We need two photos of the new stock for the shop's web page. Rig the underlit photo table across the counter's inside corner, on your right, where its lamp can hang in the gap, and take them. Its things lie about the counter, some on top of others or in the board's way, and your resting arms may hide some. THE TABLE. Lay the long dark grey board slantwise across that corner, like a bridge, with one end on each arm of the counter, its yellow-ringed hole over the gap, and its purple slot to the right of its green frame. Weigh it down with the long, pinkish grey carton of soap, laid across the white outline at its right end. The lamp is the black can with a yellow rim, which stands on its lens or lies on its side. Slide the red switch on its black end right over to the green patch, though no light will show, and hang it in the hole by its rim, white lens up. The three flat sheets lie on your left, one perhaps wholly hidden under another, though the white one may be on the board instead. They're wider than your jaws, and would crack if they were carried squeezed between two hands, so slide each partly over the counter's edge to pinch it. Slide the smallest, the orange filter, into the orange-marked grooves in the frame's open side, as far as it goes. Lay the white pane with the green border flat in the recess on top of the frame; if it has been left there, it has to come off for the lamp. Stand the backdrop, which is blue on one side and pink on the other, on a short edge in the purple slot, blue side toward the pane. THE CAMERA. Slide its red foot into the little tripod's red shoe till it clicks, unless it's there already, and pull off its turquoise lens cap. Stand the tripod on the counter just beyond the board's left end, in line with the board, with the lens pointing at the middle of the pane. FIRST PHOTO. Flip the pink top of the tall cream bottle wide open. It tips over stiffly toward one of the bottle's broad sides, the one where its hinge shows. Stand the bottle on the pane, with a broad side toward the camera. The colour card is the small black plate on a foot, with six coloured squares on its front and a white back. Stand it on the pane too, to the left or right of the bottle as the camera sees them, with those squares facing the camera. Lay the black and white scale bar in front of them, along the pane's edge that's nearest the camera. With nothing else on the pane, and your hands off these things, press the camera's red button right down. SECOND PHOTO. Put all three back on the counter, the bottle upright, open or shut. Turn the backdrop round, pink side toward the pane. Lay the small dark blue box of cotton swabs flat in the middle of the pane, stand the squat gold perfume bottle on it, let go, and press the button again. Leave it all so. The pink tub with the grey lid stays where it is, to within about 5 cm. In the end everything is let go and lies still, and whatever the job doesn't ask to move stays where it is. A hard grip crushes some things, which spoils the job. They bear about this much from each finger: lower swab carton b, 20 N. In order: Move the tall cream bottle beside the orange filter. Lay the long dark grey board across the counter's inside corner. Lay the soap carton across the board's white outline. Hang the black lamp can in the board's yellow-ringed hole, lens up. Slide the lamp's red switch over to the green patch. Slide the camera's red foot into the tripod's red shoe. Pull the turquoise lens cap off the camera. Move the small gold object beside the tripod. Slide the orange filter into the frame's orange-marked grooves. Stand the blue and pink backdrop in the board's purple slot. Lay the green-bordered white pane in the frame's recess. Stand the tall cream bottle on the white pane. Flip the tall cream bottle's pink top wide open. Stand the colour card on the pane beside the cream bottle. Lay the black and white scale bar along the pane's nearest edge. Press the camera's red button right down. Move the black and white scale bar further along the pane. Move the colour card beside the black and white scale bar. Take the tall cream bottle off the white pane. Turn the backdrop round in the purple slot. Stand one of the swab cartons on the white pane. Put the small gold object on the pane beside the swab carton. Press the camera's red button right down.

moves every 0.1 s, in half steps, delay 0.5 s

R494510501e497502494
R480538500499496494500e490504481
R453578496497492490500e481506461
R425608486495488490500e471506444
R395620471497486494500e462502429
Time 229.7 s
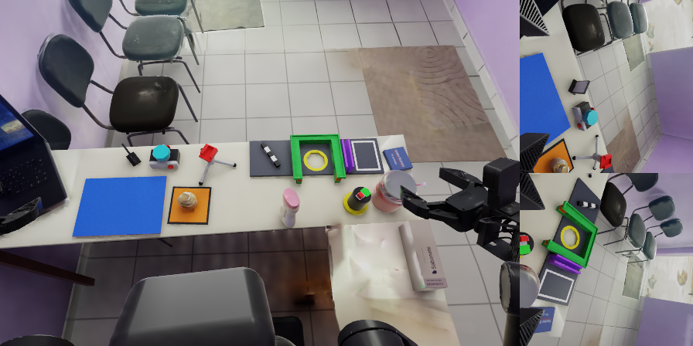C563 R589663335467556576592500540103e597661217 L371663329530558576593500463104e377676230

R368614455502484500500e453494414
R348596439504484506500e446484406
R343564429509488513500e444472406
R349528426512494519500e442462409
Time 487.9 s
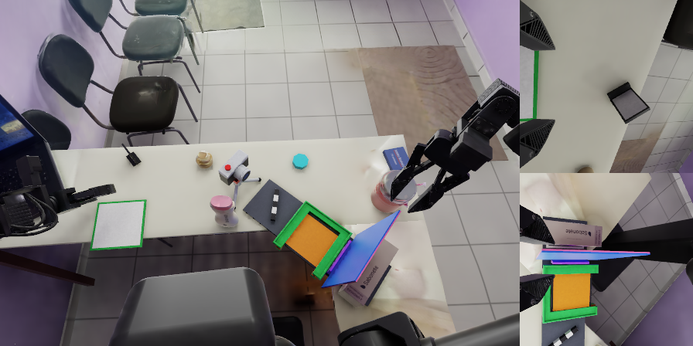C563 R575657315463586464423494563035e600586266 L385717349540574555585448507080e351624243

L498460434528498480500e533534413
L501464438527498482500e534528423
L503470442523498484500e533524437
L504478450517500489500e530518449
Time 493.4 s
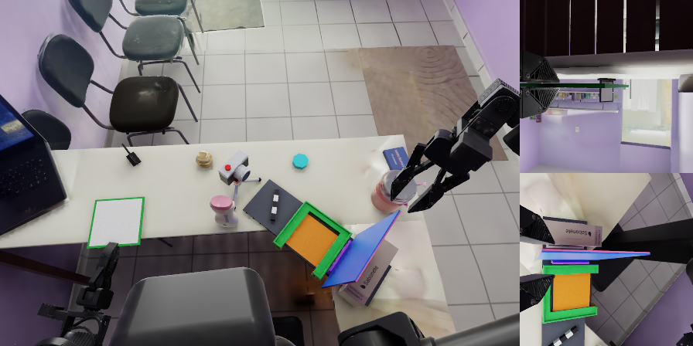C563 R575657315463586464423494563035e600586266 L395725312515500599500400500005e392666186

L723468383512548497495e487458471
L746442345515556491495e485448469
L732410324519554482495e485446469
L694392325518546476495e486448473
L642396353514534477495e488456481
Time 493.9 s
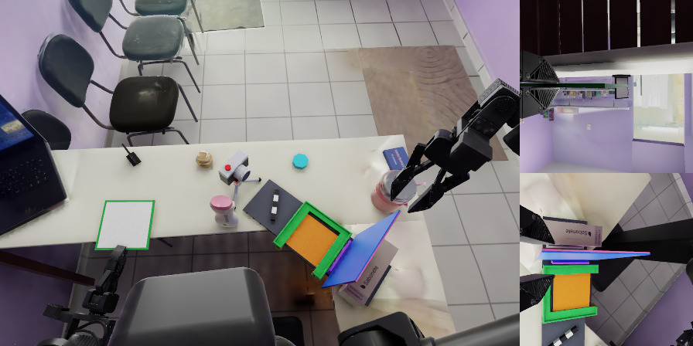C563 R575657315463586464423494563035e600586266 L407724307524497597502400496005e391664184

L581428409509520483495e493472489
L529468463503508492495e497488494
L505492492
hold
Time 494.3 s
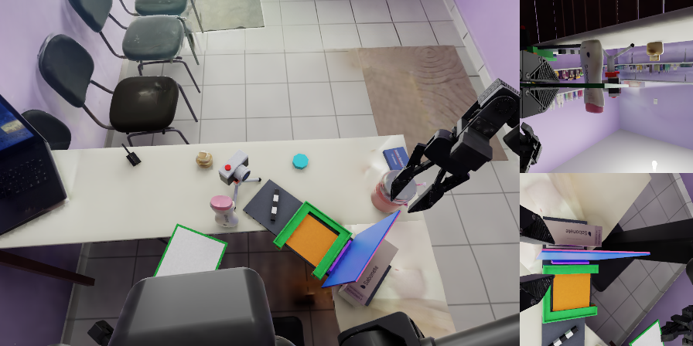C563 R575657315463586464423494563035e600586266 L454709277557481580491402483005e389655179

hold
hold
L504500504e502502500
L514506519498498500495e504516506
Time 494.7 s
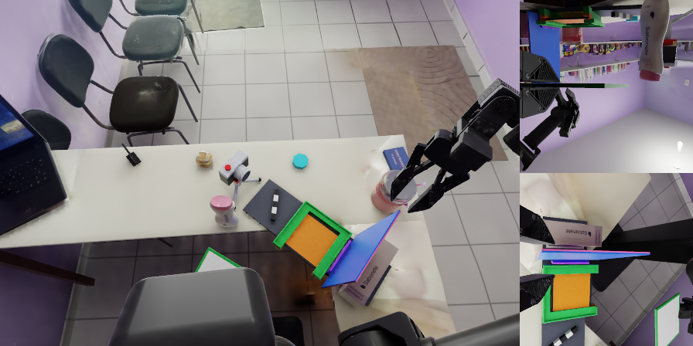C563 R575657315463586464423494563035e600586266 L469697261565471570479404479005e387650177

L525516538496494500495e509536515
L539520557498494498495e516556525
L554522570496494496495e521572536
L567522583496496496495e522580550
L584518585496500498495e526586564
L592516589494502501495e527586578
L601512584494506501495e526584590
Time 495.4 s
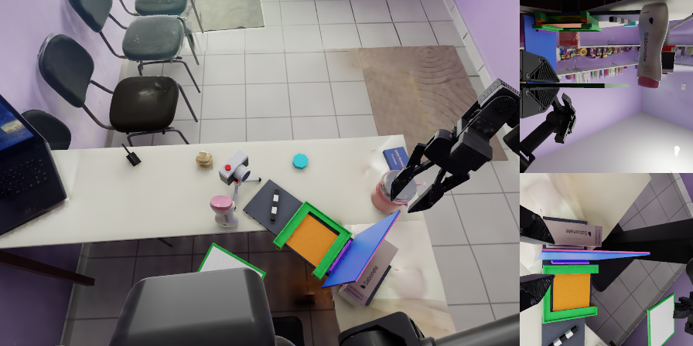C563 R575657315463586464423494563035e600586266 L472700265563473572480404481005e389655179

L609510577494510503495e527578600
L610508567497514506495e527568606
L605506555497516508495e523556608
L596508544497518512495e521544609
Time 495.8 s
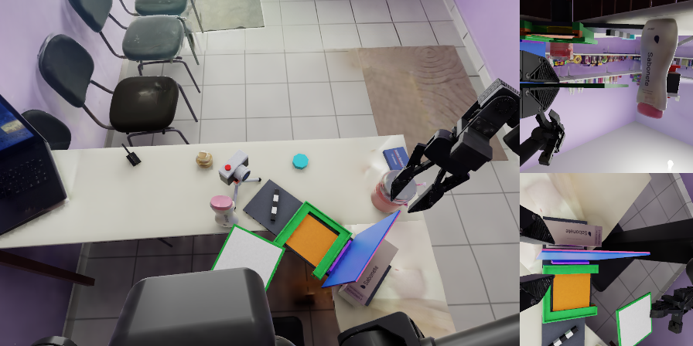C563 R575657315463586464423494563035e600586266 L487706281562478576481403488005e393669189

L585510535499518514495e519532603
L571512528501514516495e518522591
L556512521503512516495e515514577
L539506515503510510495e509508559
